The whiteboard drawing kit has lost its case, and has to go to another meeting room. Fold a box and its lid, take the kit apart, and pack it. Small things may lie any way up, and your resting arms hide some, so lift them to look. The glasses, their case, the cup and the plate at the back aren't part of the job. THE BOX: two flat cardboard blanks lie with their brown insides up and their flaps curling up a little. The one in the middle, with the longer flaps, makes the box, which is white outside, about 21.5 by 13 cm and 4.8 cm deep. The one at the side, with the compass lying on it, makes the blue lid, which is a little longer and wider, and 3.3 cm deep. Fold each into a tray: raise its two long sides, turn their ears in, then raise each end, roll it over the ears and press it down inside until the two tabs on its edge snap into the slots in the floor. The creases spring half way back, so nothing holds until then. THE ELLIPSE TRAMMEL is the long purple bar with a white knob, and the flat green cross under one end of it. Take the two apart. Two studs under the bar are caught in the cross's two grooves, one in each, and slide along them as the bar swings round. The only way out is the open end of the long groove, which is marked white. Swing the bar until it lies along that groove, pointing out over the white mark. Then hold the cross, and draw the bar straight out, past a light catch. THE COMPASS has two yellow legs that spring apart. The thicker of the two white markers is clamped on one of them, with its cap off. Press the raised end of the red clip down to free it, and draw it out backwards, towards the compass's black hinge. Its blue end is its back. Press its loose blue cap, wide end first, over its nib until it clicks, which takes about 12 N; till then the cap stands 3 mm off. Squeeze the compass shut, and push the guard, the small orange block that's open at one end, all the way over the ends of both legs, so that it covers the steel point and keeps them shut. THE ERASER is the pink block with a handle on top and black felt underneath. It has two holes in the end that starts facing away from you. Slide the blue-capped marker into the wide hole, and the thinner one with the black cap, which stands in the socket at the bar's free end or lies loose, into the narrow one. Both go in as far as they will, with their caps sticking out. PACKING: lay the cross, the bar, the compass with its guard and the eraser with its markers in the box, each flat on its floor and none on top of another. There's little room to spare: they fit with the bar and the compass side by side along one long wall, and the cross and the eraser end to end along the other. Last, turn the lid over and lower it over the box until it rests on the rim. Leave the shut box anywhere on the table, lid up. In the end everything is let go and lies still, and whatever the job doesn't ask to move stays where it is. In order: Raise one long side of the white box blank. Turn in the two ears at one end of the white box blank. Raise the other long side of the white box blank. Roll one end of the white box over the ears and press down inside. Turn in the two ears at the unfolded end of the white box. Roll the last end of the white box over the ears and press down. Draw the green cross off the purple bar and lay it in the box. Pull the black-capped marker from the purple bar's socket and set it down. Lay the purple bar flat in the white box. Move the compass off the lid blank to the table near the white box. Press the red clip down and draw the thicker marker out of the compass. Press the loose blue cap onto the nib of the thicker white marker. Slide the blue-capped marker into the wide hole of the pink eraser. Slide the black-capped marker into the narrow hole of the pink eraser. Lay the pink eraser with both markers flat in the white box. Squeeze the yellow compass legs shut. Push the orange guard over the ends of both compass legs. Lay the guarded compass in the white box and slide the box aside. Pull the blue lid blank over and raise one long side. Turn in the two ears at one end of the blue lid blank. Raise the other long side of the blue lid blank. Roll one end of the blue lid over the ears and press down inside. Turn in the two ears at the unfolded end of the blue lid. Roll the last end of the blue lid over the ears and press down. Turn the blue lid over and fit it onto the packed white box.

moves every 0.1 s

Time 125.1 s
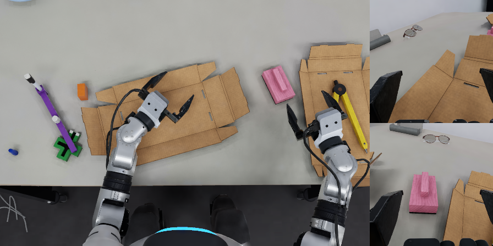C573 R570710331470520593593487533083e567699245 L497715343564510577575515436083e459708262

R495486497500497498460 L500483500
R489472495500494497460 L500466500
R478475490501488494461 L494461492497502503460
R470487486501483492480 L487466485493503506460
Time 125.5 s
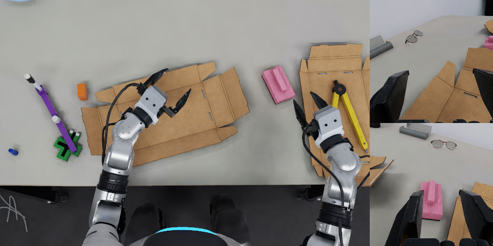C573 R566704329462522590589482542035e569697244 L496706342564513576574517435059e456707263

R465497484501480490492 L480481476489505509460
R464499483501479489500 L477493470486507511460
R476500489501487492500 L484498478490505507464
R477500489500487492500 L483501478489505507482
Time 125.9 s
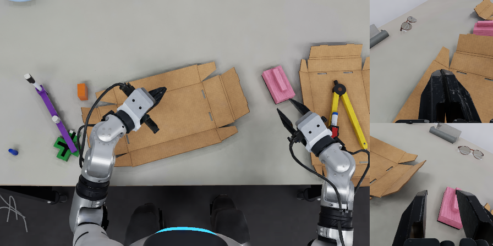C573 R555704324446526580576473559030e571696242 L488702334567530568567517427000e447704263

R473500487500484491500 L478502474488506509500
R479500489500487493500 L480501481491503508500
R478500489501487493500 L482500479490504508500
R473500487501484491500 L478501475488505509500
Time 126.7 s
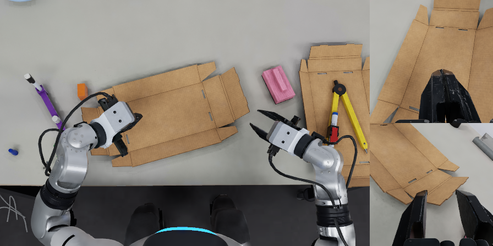C573 R538704316428538558545462580030e573694244 L474703317563561548552514415000e432693260

R478500489501487493500 L480498480490503507500
R474500487501484491500 L476499476489504509500
R480500490501488493500 L479498482492502508500
R479502488500487492500 L480498481491503507500
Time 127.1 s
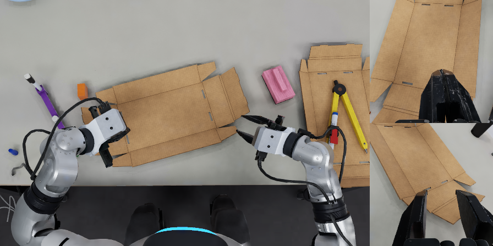C573 R530704313423544546528457586030e573692247 L468703310558573537544509411000e426685258

R475502486500485491500 L476498477489504510500
R481501490500488493500 L479498483492503508500
R480502489500488493500 L480499481491503508500
R476502487500485491500 L476500476489504509500
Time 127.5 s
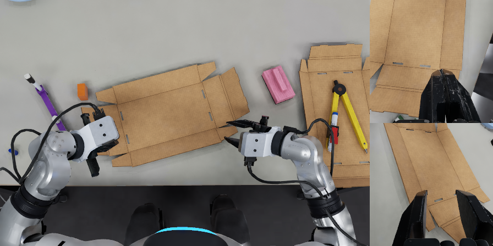C573 R521704309420551533509455589030e573691251 L461704302550583524537504407000e423678255

R481501490500489493500 L479498483492502508500
R480503489499488492500 L490496494497500502500e495481491
R475503487500485491500 L496495502e497486495
R471511485500483490500 L496497503
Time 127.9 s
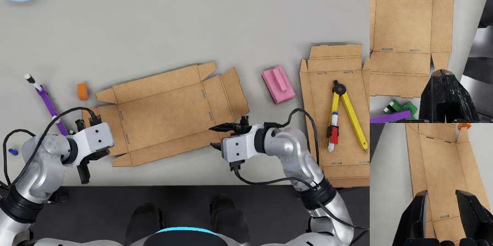C573 R513704305421559519487455588030e571690257 L458703298547587517533500406000e421672252

R474522485499485491500 L497498503
R484520491499490493500 L495496504502497500500
R493520498500496496500 L495496504502497500500
R499520501 L495495505502497500500
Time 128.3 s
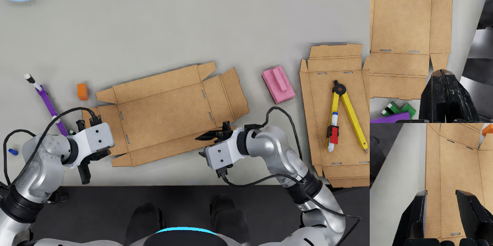C573 R507711301424565509474457587030e568691260 L458704298548586516533500406000e421672252

R500520502 L495496504501497500500e499491497
R500517502 L495496504501497500500e499490497
R499513502 L496497503
R499510502 L496496504
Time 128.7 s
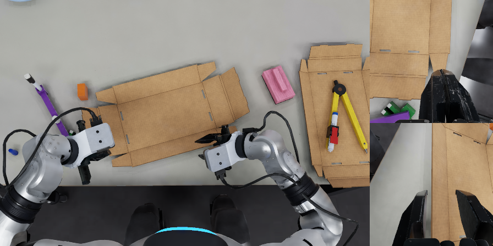C573 R507717301424565509474457587030e567693259 L458704297547587516533499406000e420670251

R499509502 L495496505502497500500
R500509502 L495496505502497500500
R500508502 L495496505502497500500
R499508502 L495496504502497500500
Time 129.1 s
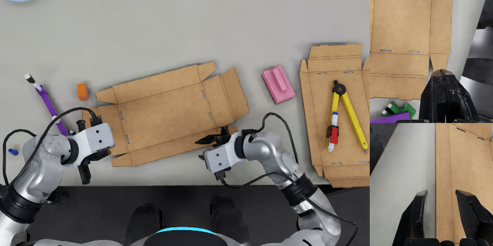C573 R508720302424565510474457586030e567694258 L458704298547587516533500406000e420670251

R499505501 L495496504
R499503501 L496496504
L496496503
L496497503
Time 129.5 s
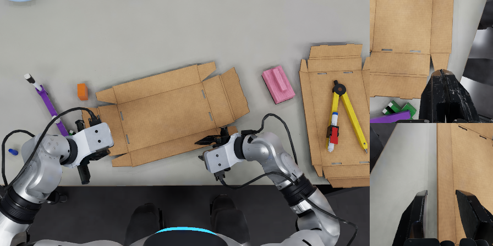C573 R507721302425565510474457586030e567694258 L458704298547586517534500406000e420670251

L497497503
L497496503
L497497503
L497497503
L497497503
L497497503
L497497503
L497497503
L496497503
L497497503
L497497503
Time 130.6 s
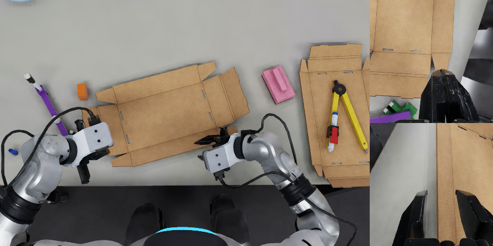C573 R507721302424565510474457587030e566694258 L457703298547586518534501406000e420670251

L497497502
L497498502
L498498502
L498498502
L498498502
L498499501
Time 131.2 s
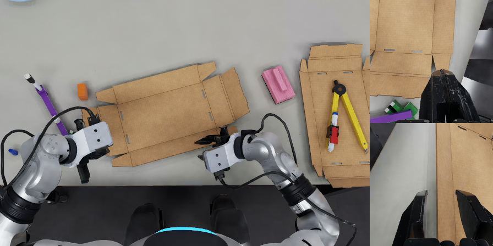C573 R507721302424565510475457587030e566694258 L457703298547586518534501406000e420670251

L498499501
L498499501
L498499501
L498499501
L498499501
R500506502507500502491 L497499501
R499512505513501505491 L497499501
R498515505515500505495 L498498502
R498515506514500504500 L498497502
